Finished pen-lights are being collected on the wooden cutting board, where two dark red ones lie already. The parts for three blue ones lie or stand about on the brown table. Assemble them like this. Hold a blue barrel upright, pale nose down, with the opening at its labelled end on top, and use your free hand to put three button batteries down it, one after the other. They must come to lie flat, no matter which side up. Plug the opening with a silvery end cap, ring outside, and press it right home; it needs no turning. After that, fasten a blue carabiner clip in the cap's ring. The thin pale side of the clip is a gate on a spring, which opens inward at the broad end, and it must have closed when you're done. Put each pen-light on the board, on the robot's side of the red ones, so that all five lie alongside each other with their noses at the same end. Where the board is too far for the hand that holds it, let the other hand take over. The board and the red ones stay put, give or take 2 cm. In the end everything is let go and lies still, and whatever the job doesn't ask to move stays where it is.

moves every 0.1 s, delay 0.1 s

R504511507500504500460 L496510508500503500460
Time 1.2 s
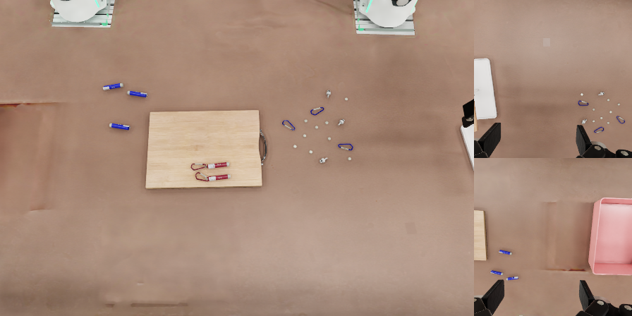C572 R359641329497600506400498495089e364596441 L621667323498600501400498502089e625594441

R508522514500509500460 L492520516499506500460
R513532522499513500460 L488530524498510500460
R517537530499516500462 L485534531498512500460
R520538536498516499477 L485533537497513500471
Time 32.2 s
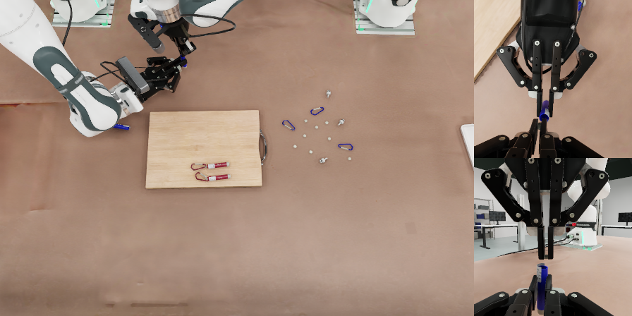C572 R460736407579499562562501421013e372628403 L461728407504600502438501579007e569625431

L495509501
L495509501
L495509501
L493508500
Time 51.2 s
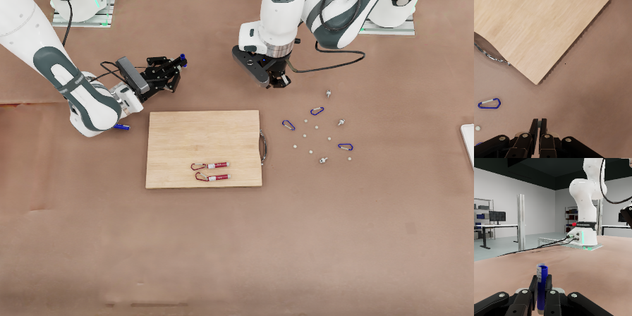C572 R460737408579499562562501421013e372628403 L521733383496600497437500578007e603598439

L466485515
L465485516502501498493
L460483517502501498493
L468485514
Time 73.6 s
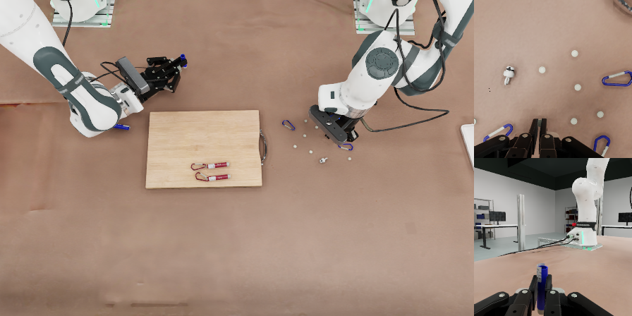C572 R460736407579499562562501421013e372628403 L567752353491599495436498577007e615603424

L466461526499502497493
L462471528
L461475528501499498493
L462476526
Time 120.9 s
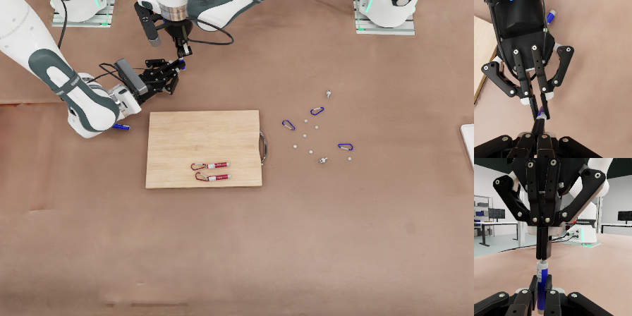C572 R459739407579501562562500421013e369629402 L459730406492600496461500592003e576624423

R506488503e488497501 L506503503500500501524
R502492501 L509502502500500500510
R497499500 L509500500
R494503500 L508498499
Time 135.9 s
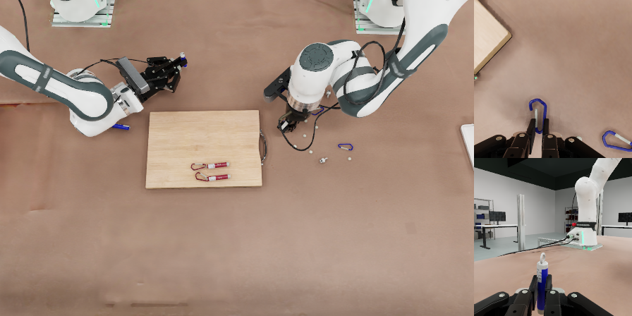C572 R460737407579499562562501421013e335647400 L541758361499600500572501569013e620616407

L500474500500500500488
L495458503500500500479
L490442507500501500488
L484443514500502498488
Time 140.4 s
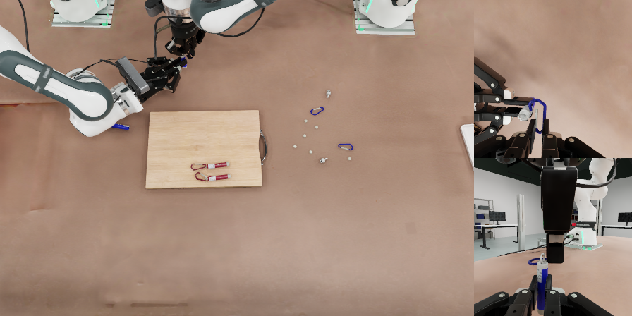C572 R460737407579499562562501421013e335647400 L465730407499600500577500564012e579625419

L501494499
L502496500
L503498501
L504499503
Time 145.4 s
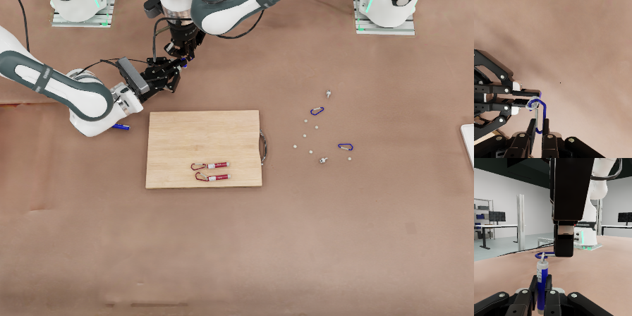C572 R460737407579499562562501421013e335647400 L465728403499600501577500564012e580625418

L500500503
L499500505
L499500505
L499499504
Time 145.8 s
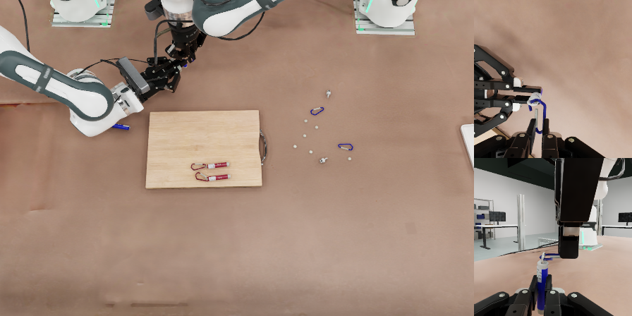C572 R460737408579499562562501421013e335647400 L466728402500600501577500564012e580625418

L498499503
L498499502
L498499502
L499500501
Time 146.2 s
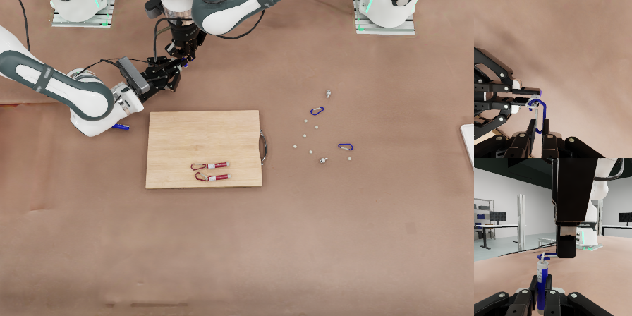C572 R460737408578499562562501422013e335647400 L466728403500600500577500563012e580624418

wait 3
L500502500
L500505500
L500507500
L500510500
L500510499
L499511499
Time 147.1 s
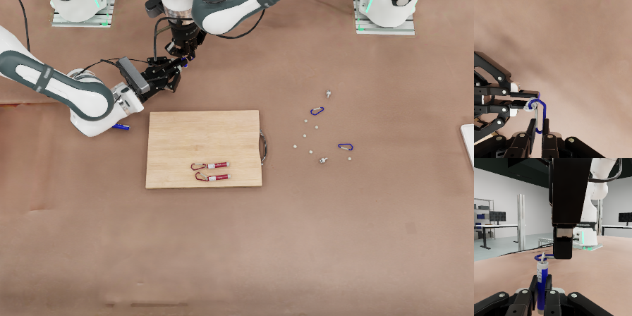C572 R460737408578499562562501422013e335647400 L466729404499600501578500563012e580624418

L500514500
L500513500
L500513500
R499498500 L500512499
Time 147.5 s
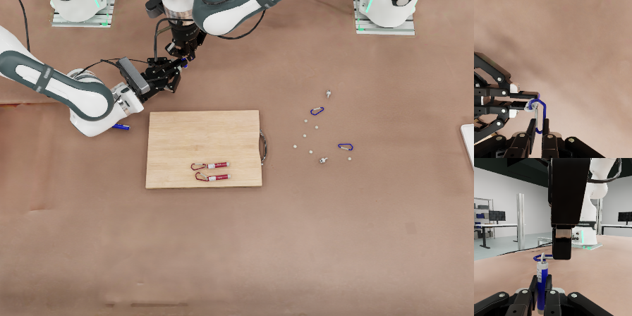C572 R460737407579500562562501421013e335647400 L465729404499600501578500563012e580624418

R499498500 L500511499
R500497500 L500511499
R500497501 L500510500
R500496501 L500510500
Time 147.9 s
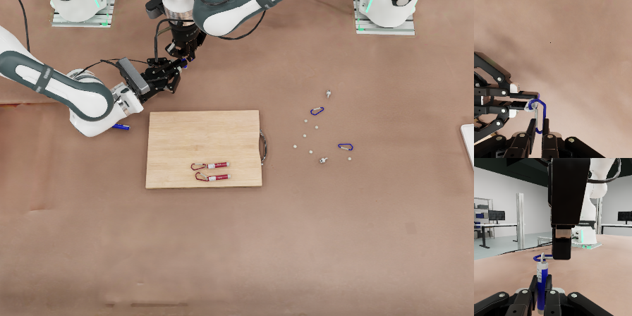C572 R460737407579500562562501421013e335647400 L465730404498600501577501563012e580624418

R500496501 L500510500
R500496501 L500502500
R500496501 L500495500
R500496501 L501495499
R500496501 L501495497
R500497501 L502496496
R500498501 L503497496
L503497496
L503498496
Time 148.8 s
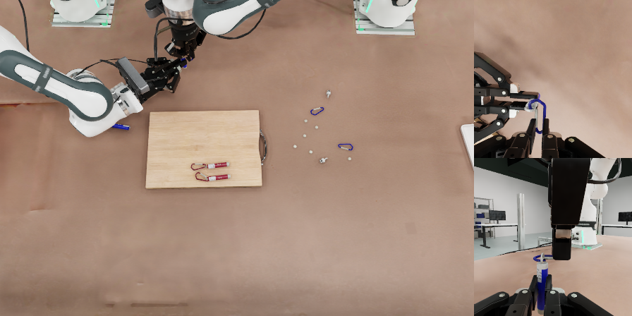C572 R460736407579500562562500421013e335646400 L465729404498600500577501563012e580624419

L503498496
L503498496
L503498496
L503498496
L503498496
L503498496
L503497496
L503495496
L503495496
L503495496
L503496496
L503496496
L503496496
L502496497
R501502499 L500497499
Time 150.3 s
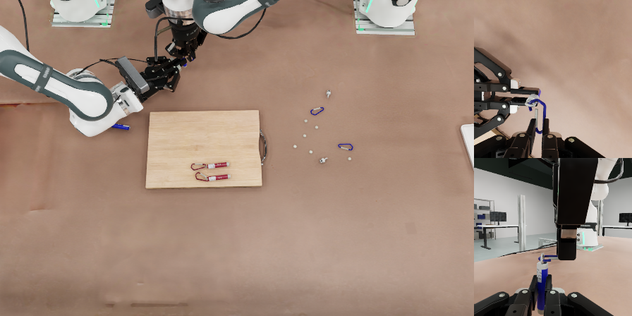C572 R460736408578499562562501422013e335646400 L466728403499600500577501564012e580624419

R501502499 L500498499
R500503499
R500503499
R500503499
R500504499
R500503499
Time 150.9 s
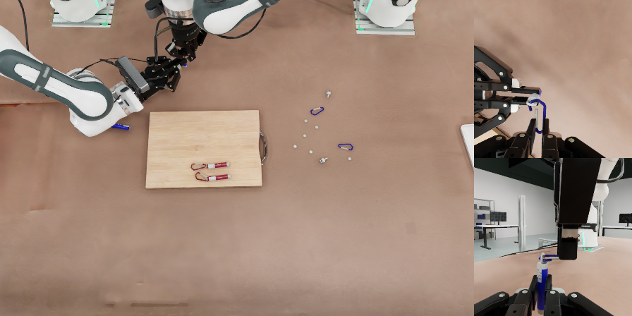C572 R460736408578499562562500422013e335646400 L466728403499600500577500564012e581624419

R500503499
R500503499
R500503499
R500503499499500501521
R500503499499500501521
R500503499499500501521
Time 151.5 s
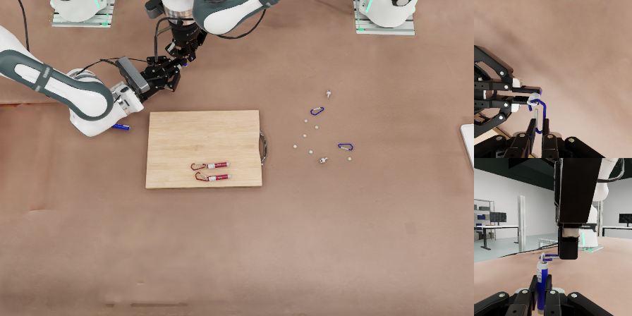C572 R460736408578498562562501422017e335646400 L466728403500600500577500564012e581624418

R500503499499500501513e498502500 L498500502
R489501490 L496495504
R478499482 L496491504
R468499476498501502500 L499491498498496499490
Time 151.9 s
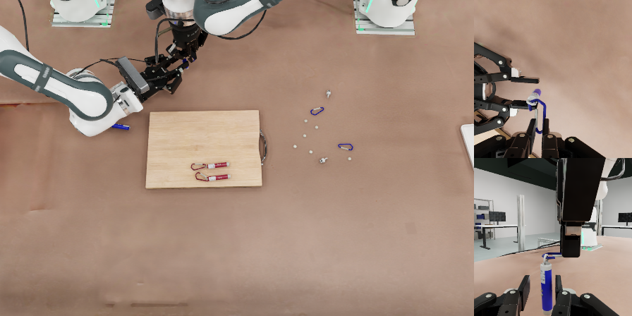C572 R460736407579499562562501421034e334646400 L467727402500600500577500564012e581624418

R461498473497501504500 L504492492496491497490
R466498479494503508500 L509492483494484494490
R473497487492503511500e490463522 L512492477491478492490
R480498496490503514500e496455524 L512492472490475491490
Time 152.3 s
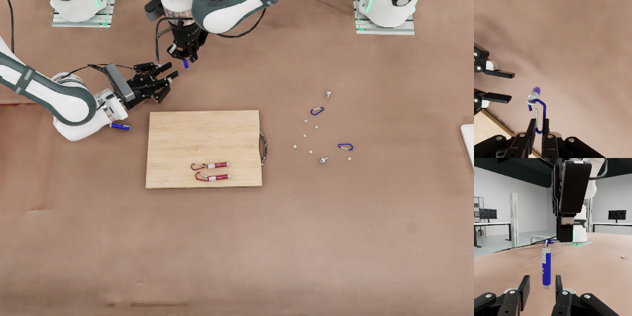C572 R452737399583502556556501417035e329644403 L468726400504600499572498569012e580624419

R486498502489504516500 L512491471489474490490
R487498504489504518500 L511491470490473491490
R487499503490505518500 L510493471491472492490
R487498501491507518500 L509496472494471495490
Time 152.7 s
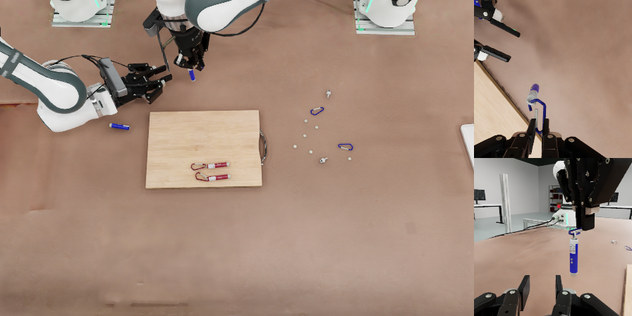C572 R448737397585517550551500414035e326636409 L474723392515599493554497584012e577625421

R487498500491507518500 L508499472496470498490
R486499499491507518500e514451531 L507503472498469500490
R486499499491507518500e516453532 L507505472498469500490
R486499498492508518500 L507506472499469500490
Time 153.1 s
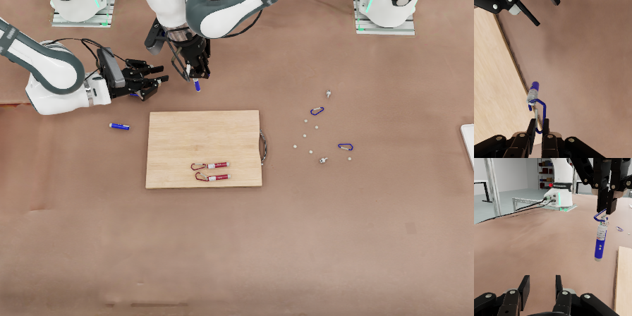C572 R446738396585531543545500411035e328625415 L478721385520598495533499594012e576626421

R487499498493508517500 L507506472499469500490
R486500498493508518500 L507505472499469501490
R486500497493508518500 L508505472498469501490
R486500497494508518500 L508505471498468500490
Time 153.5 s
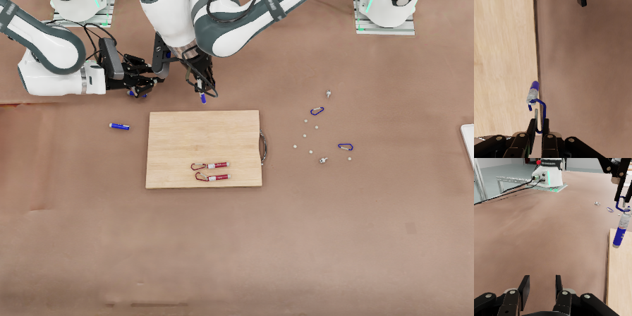C572 R443738395582548531535500406035e331616423 L482721376521598501502498600012e576628419

R486500496494507519500 L509504472498468500490
R486501495494507519500 L508504472498468500490
R487501494494507519500 L508504472498469500490
R487501494495507519500 L508505471499469499490
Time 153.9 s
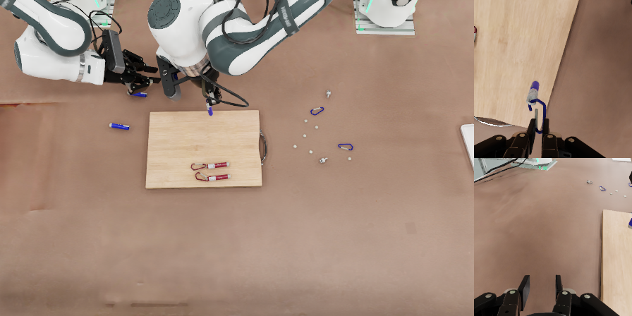C572 R440739395576561521526500404035e337607430 L486721368520598507473498596012e577630416

R487500494495508519500 L508506471499469499490
R487500493496508519500 L507508473499468499490
R488501493496508519500 L505510475498468500490
R488502492496508519500 L503510480498468499490
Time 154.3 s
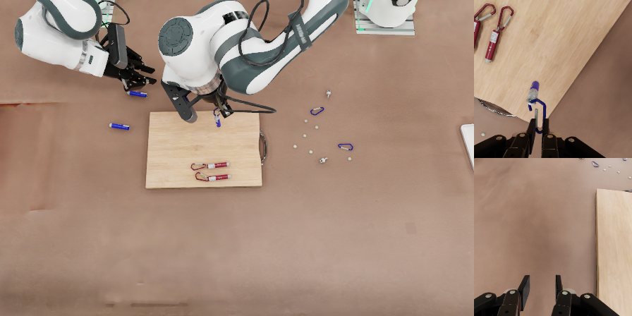C572 R437739394567573513517501402035e345600437 L490722360517598513448498585012e578633413

R489502491496507519500 L501509484498468499490
R489502491497507519500 L499509487498469499490
R490502490497508519500 L499509487498469499490
R490502490497508519500 L498509487497469500490
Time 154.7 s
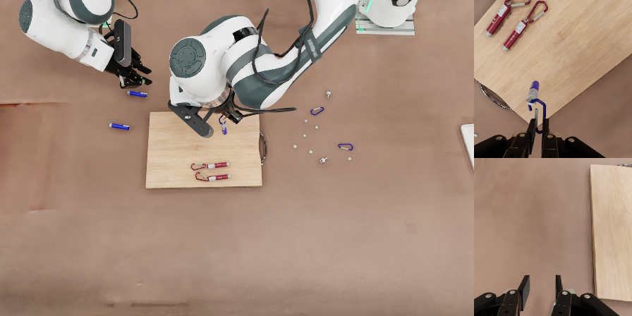C572 R434740393555583506508501400035e356595445 L493723357514597518426498567012e579635411

R490503490498507519500 L498510485497468500490
R491503490498506519500 L499511485497468500490
R492502489499506518500 L501512486497468499490
R492502489499507518500 L501513487497468499490
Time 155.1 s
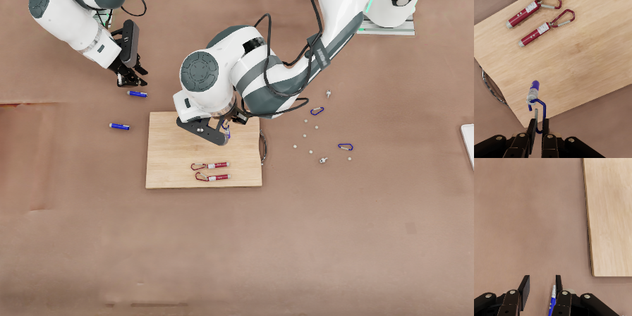C572 R431741393541591501500502400035e363592451 L493724355509597521412498547012e580636410

R493501489499507517500 L502513488497468499490
R494501489499507517500 L503513489498468499490
R495502489500507517500 L505512489498468498490
R495502489501507517500 L507511489498469498490
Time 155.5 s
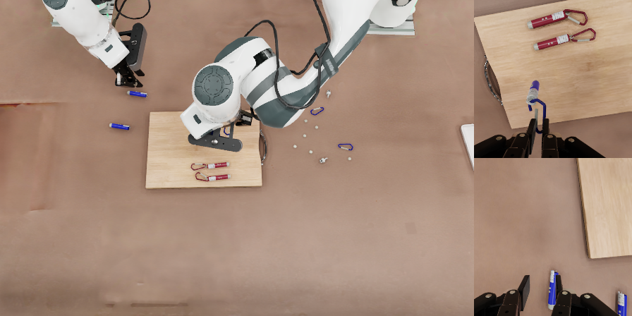C572 R427741392524597498490501401035e367591454 L493726351502597523401498516012e582636408

R496503487501507518500 L508509489497469498490
R496505484501506517500 L508508490497469498490
R496508481501506517500 L510507492497468497490
R498513481500503513500 L511505494497473497490
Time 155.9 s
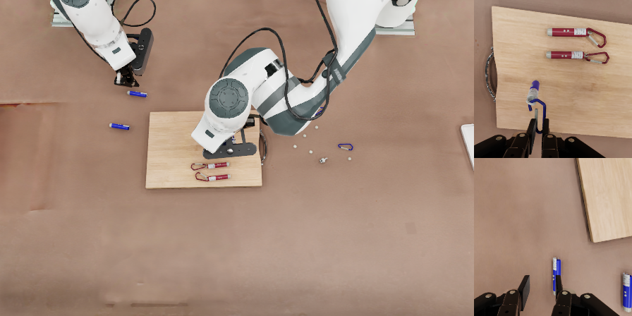C572 R424743393510599500481502402035e370592454 L493729348495597523401498488012e584636407

R500515481499501510500 L511503495497478497490
R503514482498499507500 L510502497497484497490
R507510484498499504500 L510503496497488497490
R510506485498499502500 L510505495497492498490
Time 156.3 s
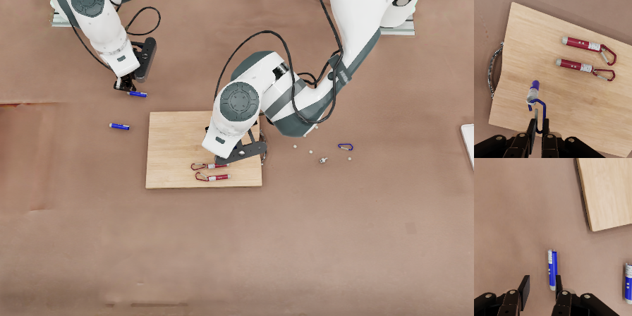C572 R421747392502600502478502403035e377593453 L494731347492597523404499472012e585634407

R512503485498498501500 L509507494497494498490
R512501485498497500500 L509507494497494498490
R512499484498497500500 L509508493497495498490
R512498484498497500500 L507508493497495499490
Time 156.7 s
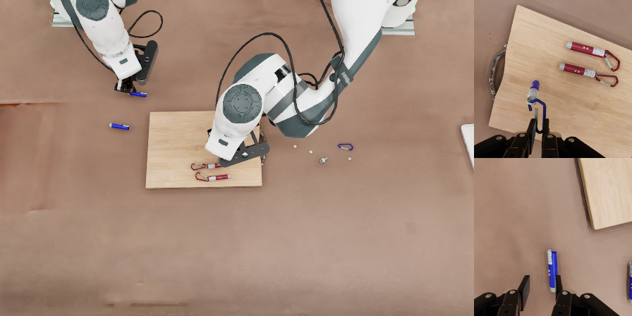C572 R421750392500600502476502403035e381593452 L495732346492597522405500469012e585634407

R512498484498497500500 L506507494498495499490
R512497484498496500500 L505506496498496499490
R512497485498496500500 L504505496498496499490
R510498487498497500500 L503505497498496499490
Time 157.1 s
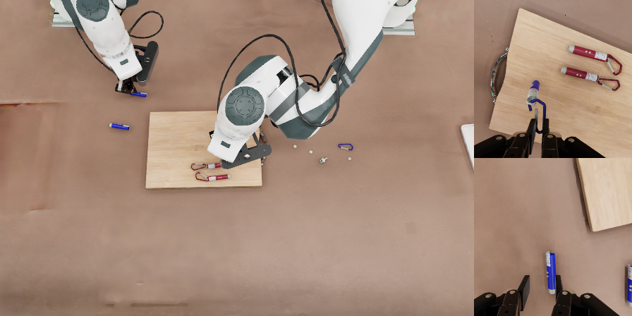C572 R422750391500600501477501403035e382594452 L496733345492597522405500468012e586634407

R507500491 L503505497498496499490
R503501496 L503505497498496499490
L503504498498496499490
L502502499498497499490
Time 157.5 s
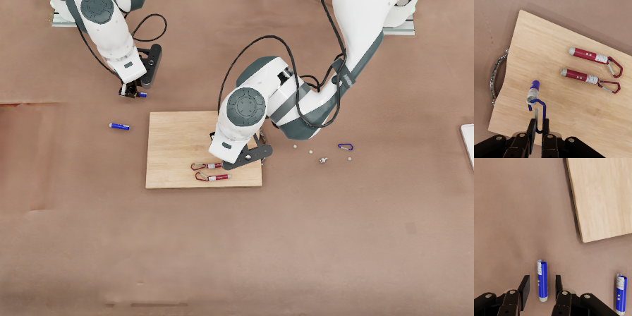C572 R424750388500600500479500402035e385595452 L496734344492597521406499467012e586634407

R500499503
R500498503 L501497502
R500498503 L501496502
R500498503 L501496501
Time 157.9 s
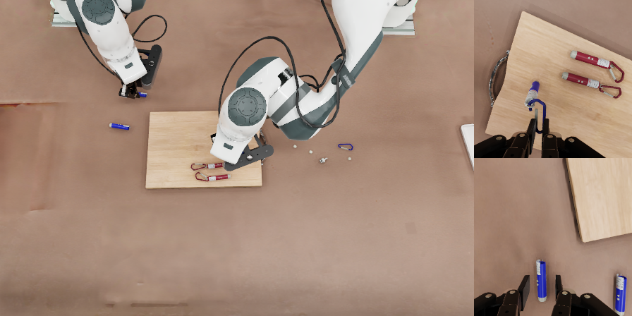C572 R424750388499600500479499402035e386595452 L496735344492598520407499464012e586633407

R500498503 L501498500
R500498503
R500498503
R500498503
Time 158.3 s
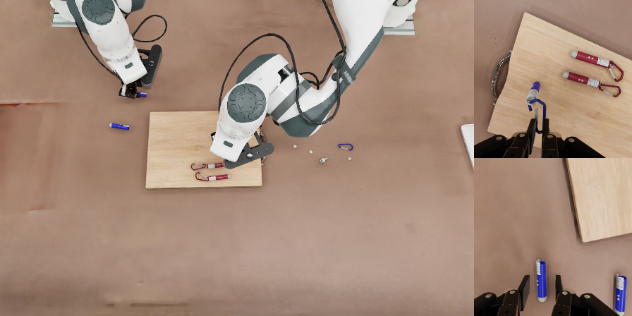C572 R424750388499600500479499402035e386595452 L497734344493598519407500464012e586632408

R500498503
R500498503
R500498503
R500498502
hold
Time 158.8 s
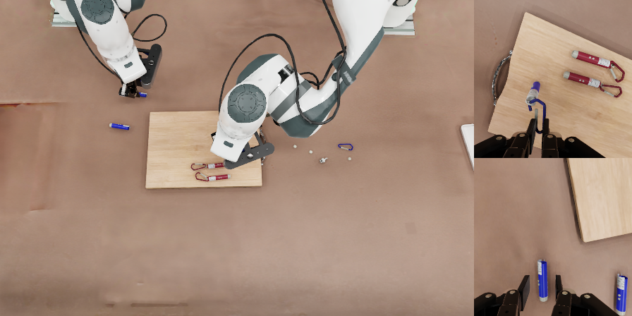C572 R424750388500600500479500402035e385595452 L497734344493598519407500464012e586632408

hold
hold
hold
hold
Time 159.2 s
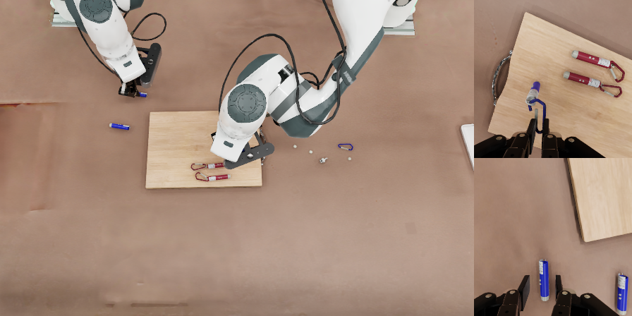C572 R424749388501600500479500402035e384594452 L497734344493598519407500464012e586632408

hold
L494504500
L489507499500498500490
L480509498500496500490
L473510496500494500490
L467511493500491500490
L465511491500489500490
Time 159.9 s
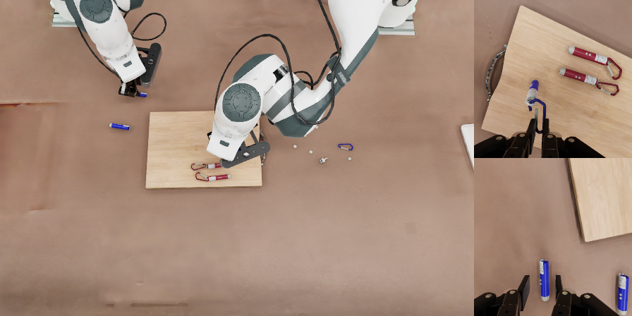C572 R424749388500600500479500402035e384594452 L493735345492598519408500462012e584634408

L466512490501485500490
L467513490501482499490
L469515489501478499490
L469516489501476499490
